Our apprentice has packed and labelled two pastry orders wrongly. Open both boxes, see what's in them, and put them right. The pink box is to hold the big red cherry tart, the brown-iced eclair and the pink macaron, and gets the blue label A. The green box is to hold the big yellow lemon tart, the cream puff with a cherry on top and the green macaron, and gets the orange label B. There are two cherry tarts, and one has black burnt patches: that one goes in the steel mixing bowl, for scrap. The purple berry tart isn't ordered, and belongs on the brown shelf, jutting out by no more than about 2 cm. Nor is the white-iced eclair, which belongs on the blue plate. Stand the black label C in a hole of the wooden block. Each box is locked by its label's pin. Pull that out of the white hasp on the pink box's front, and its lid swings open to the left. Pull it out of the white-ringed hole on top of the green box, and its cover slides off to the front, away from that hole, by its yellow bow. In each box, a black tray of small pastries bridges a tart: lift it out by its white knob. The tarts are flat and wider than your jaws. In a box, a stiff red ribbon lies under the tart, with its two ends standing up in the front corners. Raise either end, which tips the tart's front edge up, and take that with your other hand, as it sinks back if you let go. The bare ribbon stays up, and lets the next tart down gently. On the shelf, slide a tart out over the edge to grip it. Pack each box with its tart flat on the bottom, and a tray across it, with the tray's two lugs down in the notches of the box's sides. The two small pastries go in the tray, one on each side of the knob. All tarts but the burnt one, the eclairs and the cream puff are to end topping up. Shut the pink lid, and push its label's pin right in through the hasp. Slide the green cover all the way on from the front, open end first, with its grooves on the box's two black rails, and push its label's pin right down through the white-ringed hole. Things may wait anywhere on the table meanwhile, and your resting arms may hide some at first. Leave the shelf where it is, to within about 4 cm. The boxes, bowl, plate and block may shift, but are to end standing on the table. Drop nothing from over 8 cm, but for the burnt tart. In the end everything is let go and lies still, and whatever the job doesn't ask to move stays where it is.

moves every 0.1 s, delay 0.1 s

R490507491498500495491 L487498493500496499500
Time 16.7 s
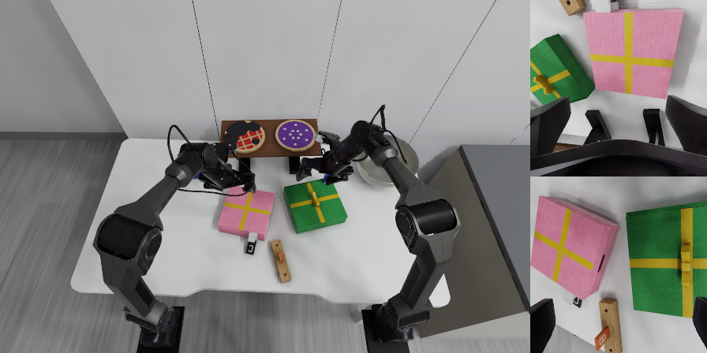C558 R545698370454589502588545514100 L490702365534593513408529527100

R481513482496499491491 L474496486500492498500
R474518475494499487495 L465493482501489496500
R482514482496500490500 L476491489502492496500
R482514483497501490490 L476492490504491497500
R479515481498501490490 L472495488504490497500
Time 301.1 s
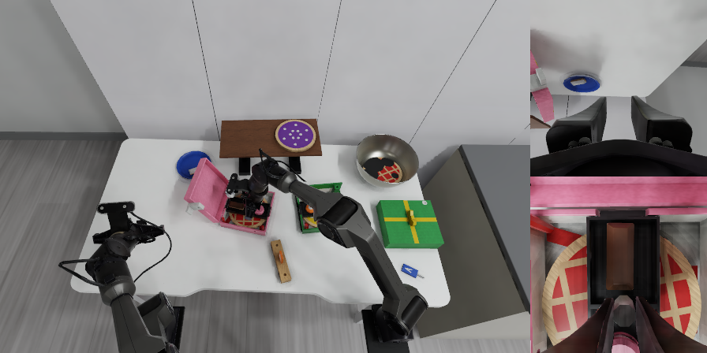C558 R495737370469595507521500598016 L424698335487575565401494487025

R501503500
R501503499
R501502500
R501503500
R501503500
R501502500
R501503500
R501503500
R501503500500500500517 L505501507498508501500
R501503500500500500517 L509501513495515502500
R501503500500500500512 L512504516493521502495
R501503499 L515507517493523502495
R509490499499500498500 L516510515493524502492
R516477499 L515510514494523501494
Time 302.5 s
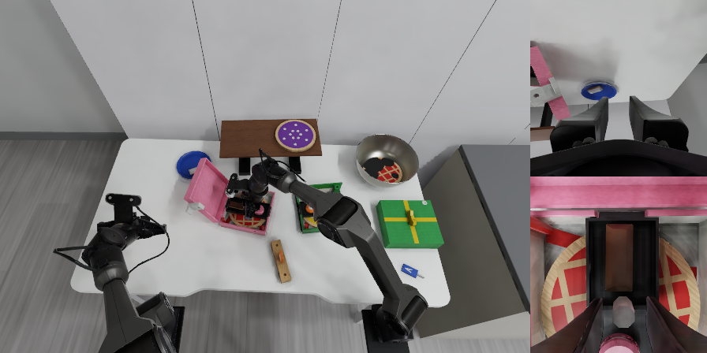C558 R495736370469595507521500598030 L427700340500580560401492511018

R518476498 L511507510496517501500
R527477496496503497500 L511506510496516500500
R536481494493506496500 L512507510496517500500
R538485493492507495500 L512507510497517500500
R542490493491508495500 L512507510498517499495
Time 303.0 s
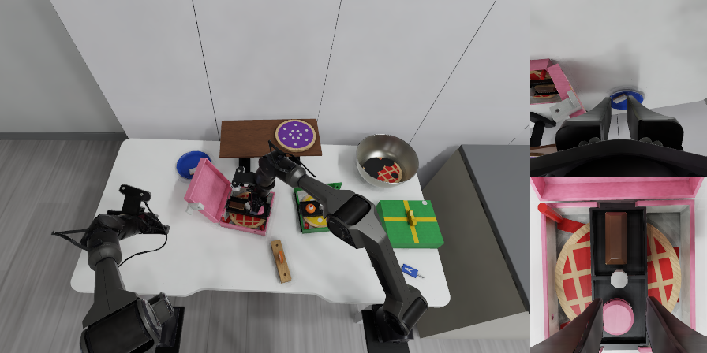C558 R503725369470595506524502597030 L431704343513584552406493534015

R544494493491509495500 L512507510498516499495
R548496492490510495500 L513507510498516499500
R537498493492508496500 L511504507499512499500
R537499493492508497500 L510505507499513498500
R540499492492509497500 L511505508499514498500
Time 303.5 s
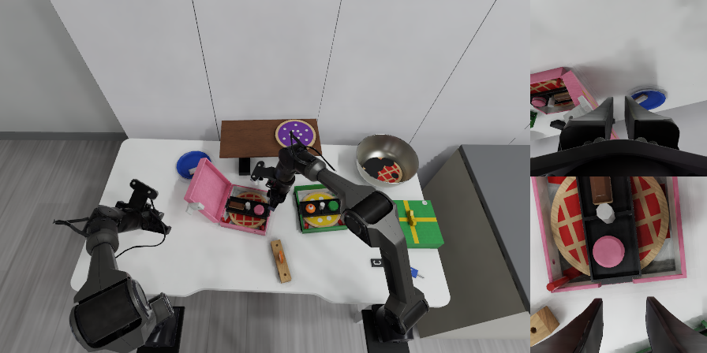C558 R520722367475597500536509593030 L435707347523585547415495552011

R546499491491510496500 L512507509499516498500
R537499493493508496500 L510505507500513498500
R537500493493509497500 L511505507500513498495
R540500492493510497500 L512506508501514498495
R546500491493511497500 L514507509501516497495
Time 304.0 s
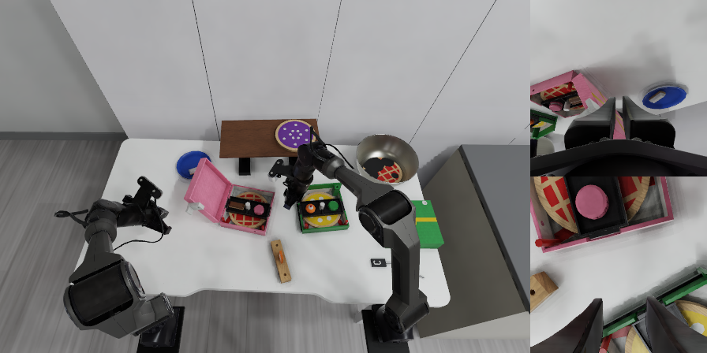C558 R533721366478597496546514588030 L437710349531585542424496564003

R536500492494509497500 L511505507501513498500
R537500493495509497500 L512505507501513497500
R540501494496510497500 L513506508501514497500
R547502495496511496500 L514508509501515496500
R538502497497510497500 L512506507501513497500
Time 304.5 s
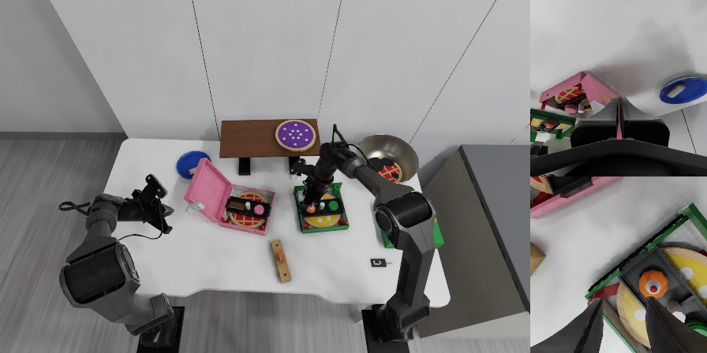C558 R548720364479598494557517580030 L441713352541584537436497577000

R539502496497510497500 L509504502500508498500
R542502494497511497500 L507503498499504498500
R547502493497513497500 L505503496498502498500
R537502494498510497500 L505503496498502498500
R537502494499510497500 L505503496498502498500
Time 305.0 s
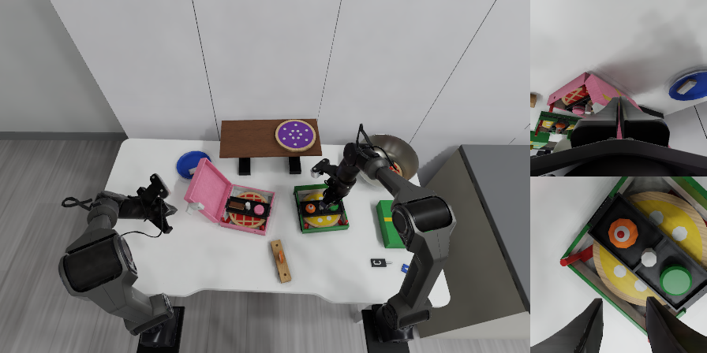C558 R563719362480598494569518570030 L442714353543583535440497580000

R541502494499511497500 L505502496498502498500
R547502494499514497500 L505502496498501498500
R537503495499511497500 L505502496498501498500
R537503495500511497500 L505502496498502498500
R540503494501512497500 L505502496498502498500
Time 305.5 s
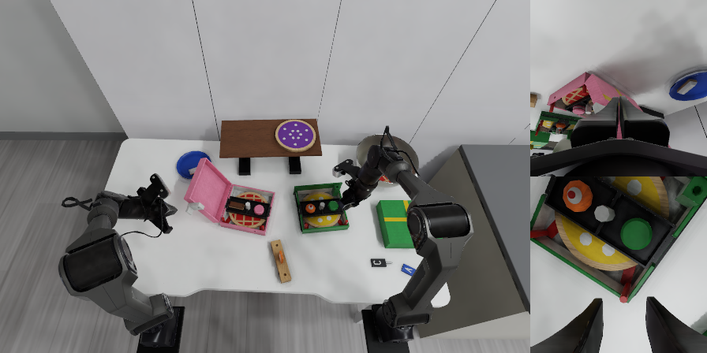C558 R577719361482598497579517559030 L442714353543583535440497580000

R546503493501514496500 L505502496498502498500
R537503494501511497500 L505503497498501498500
R537503494501511497500 L504502497
R540504493502513497500 L504502497
R546504492502515496500 L504502497
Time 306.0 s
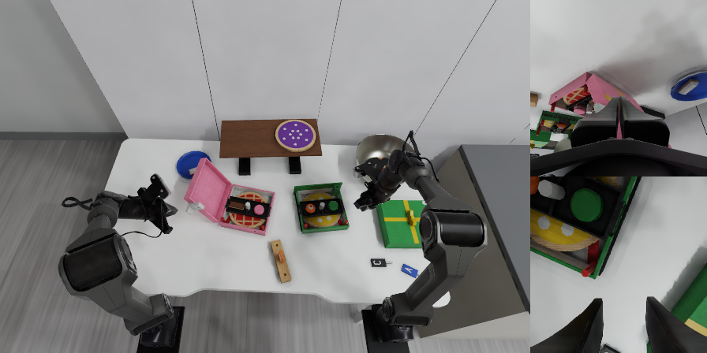C558 R594719359484599504589512543030 L442714352544583535441498580000

R535504493501511496500 L504502497
R535504493502511496500 L504502497
R539504493502513496500 L503502497
R544505492503515496500 L503501498
R546506492504516496500 L502501499
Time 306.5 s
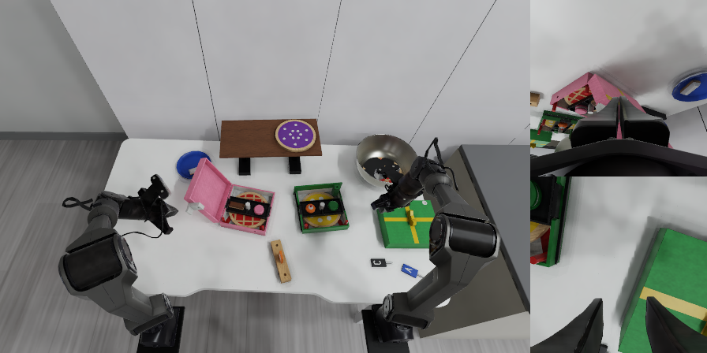C558 R609720357490599511596507527030 L443714352544583534441499581000

R545507492504516496500
R542507492503515497500
R529506493502510497500
R524507494501509498500
R521509494501509499500
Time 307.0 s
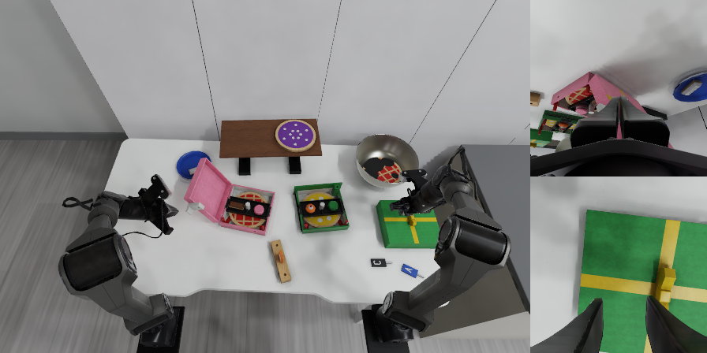C558 R621721356495598518599503512030 L443715352545583534441499581000

R521509494501509499500
R518510494500508500500
R514510495499507500500
R512511495499506501500
R510510495499506501500
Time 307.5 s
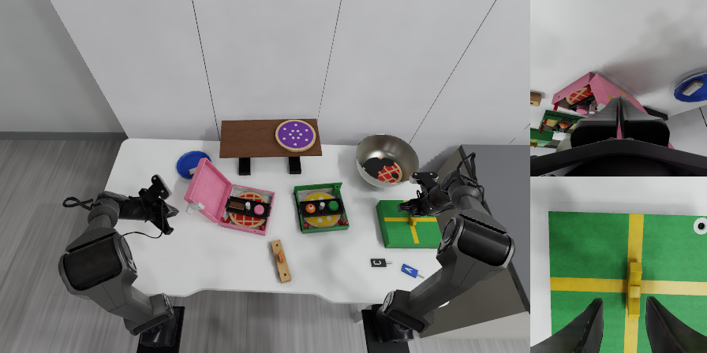C558 R628722355499598521600501503030 L443715352545583533441499581000

R510510494499506501500
R506509495498505501500
R502507496499502501500
R499504497499499500500
R499504497
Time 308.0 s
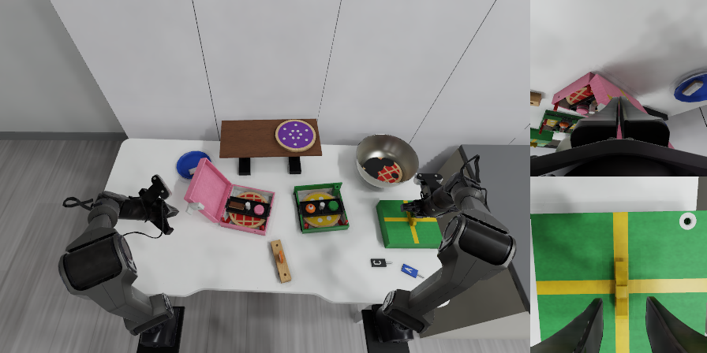C558 R630723355500598521600501500030 L443715352545583533441499581000

R499504497
R500504497
R500504497
R500503497
R500503497
R500503497
R500503497
R500503497
R500503498
R500502499
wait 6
R500512501 L504509506501500501500
R500522503499500501500 L508517513502499501500
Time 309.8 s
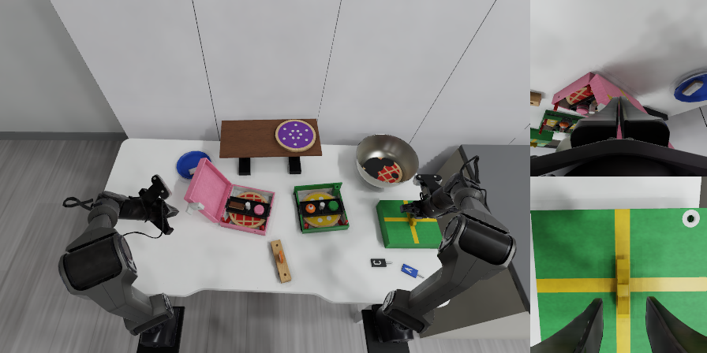C558 R630726355499598520600501500030 L444716352546583533441500581000

R499524503 L511517514
R499521504 L512512512501498503500
R499516504 L514495507501501504500
R499514505 L515482503501503504500
R499507504 L516477501501503505500
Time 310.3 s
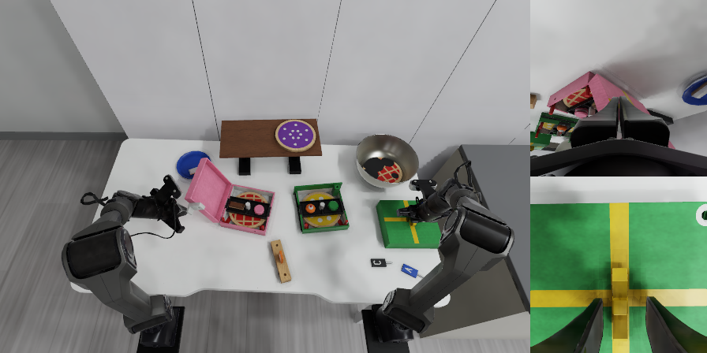C558 R630733355499598519600501500030 L450719355544584532441500581000

R499500503502501500500 L517476500501504505500
R498497502502501500470 L523477498500504505500
R498498502501500500470 L528477496499504505500
R499497502501500500486 L532478497500504505500
R499497502501501500491 L534480499501503505500
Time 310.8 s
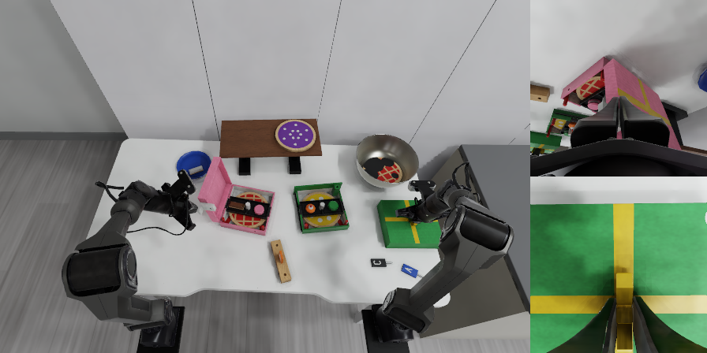C558 R630734356499598520600501500011 L461711353541587527446499584000

R499497502501500500491 L536487498500503506500
R499497502501500500491 L538492498500503506500
R499497502 L538497499500503506500
R499497502 L538499500501503505500
R499497502 L537504501501503505500
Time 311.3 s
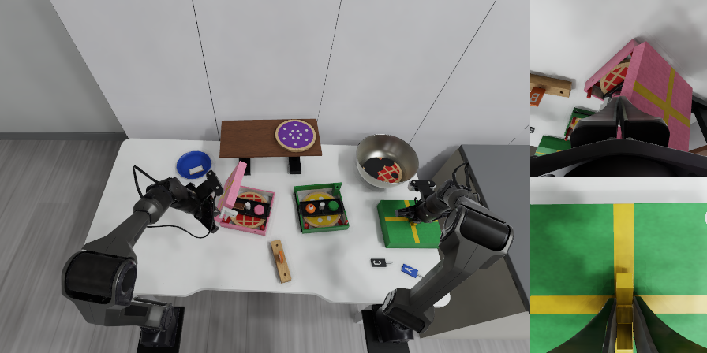C558 R630734356499598520600501500011 L478710348536591519453501588000

R499498501 L537509501502503505500
R499498501 L536514502502503505500
R500498501 L535517503502503504500
R500498501 L532520504502503504500
R500498501 L529523504502504504500
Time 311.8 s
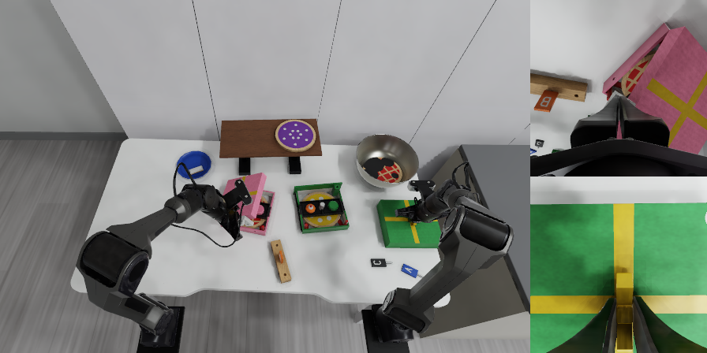C558 R630734356499598520600501500011 L493719344530595512458502591000

R500498501 L525524506503504504500
R500498501 L520522507503503503500
L515516509504503502500
L512512510504502501500
L510510510504502501500
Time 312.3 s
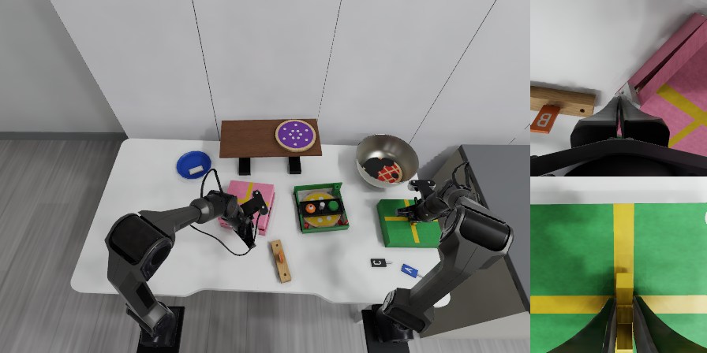C558 R630734356499598521600501500011 L500731343524597508462502592000

L508506510504502500500
L507504510504502500500
L507503510504502500500
L507503510505502500500
L505503507504502500500
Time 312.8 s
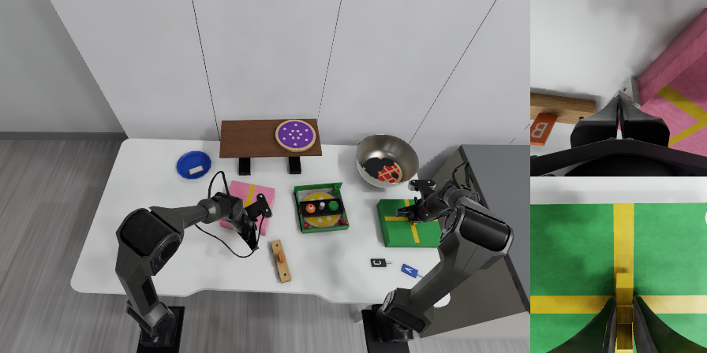C558 R630734356499598521600501500011 L501733343523597508463501593000

L502504504502501500500
L499505502501501501500
L499505501
L499505501
L499505502
L499504502
L499504501
L499505501
L499505502
L499505502
L499505501
L499505501
L499505502
L499505501
L499504501
L499505501
R499485498 L498489504502501500500
R497469497500501499490 L496473506503500499500
R485469490500502500490 L489468503502498499500
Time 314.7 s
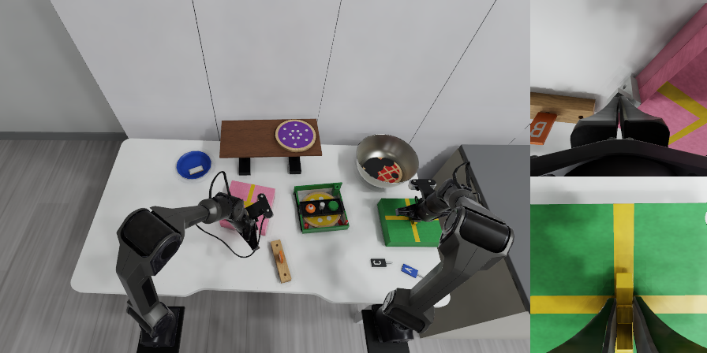C558 R630730357500597523600500500011 L501732342523597507463502593000

R473476483500503500490 L484466503502496499500
R466485478500503500491 L481469502502495499500
R463491476500503501491 L474474501501491498500
R463492476501503501490 L467479499501487497500
R463492477501502501491 L462481498500485496500
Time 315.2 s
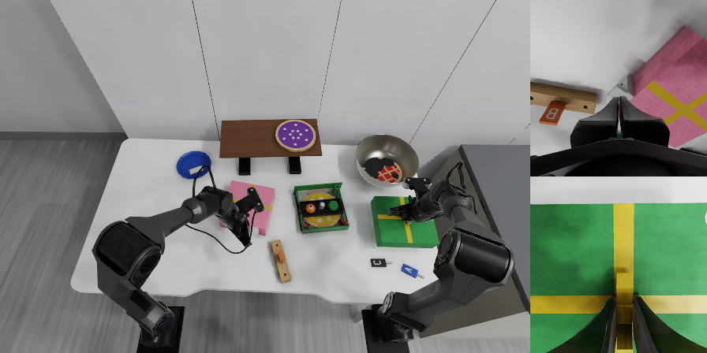C558 R615721348500597526600501496011 L490721340524597509453504588000

R464492478502502501490 L463483498501484496500
R464493479502501501490 L464483499502484496500
R464495479502501501491 L464484499503484496500
R477497486 L476488501503489497500
R477500486500500501490 L477489501503489498500
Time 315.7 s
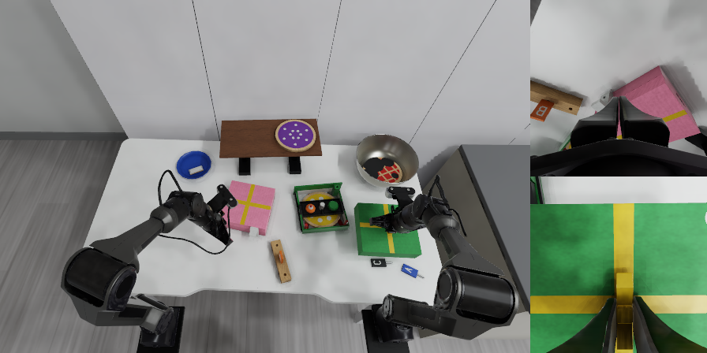C558 R601718341499596529600502496011 L477716339525596513436506577000

R473501483499498501491 L474489501504488498500
R466502479498497501490 L469488500504486498500
R475502483 L476490501504490499500
R475504483497498500490 L477490501505489499500
R471506481496496500491 L474489500506488499500
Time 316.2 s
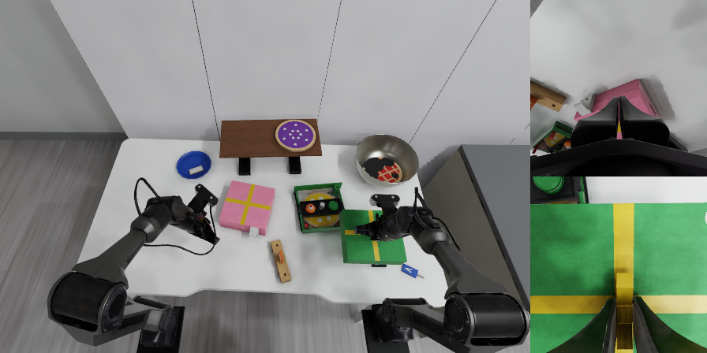C558 R588718335496596529600504501011 L467713337524595520425506565000

R466508478495495500490 L469488500507485499500
R477506483496497500490 L477490501505489499500
R478508484496498499490 L477491501506490500500
R474511483495497498490 L474490500506489501500
R467513481494497498491 L470489499507487502500
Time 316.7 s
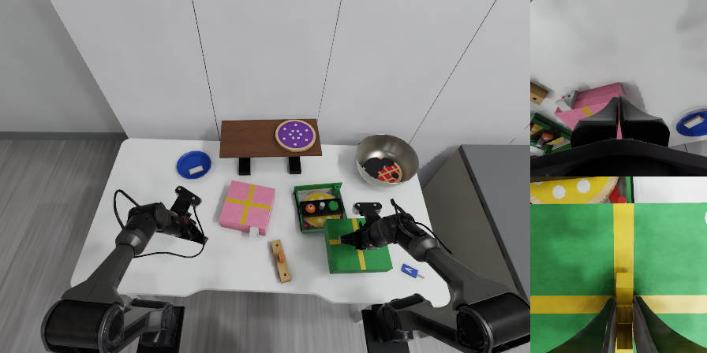C558 R576720329493596526600505507011 L457711336521594528415503553000

R478512486495498497491 L477491501506491502500
R479516489496499496490 L474490501508489503500
R476521489496498496490 L468489502510486503500
R476520491497499496490 L469488503510486503500
R486520499498500497490 L464487502511484504500
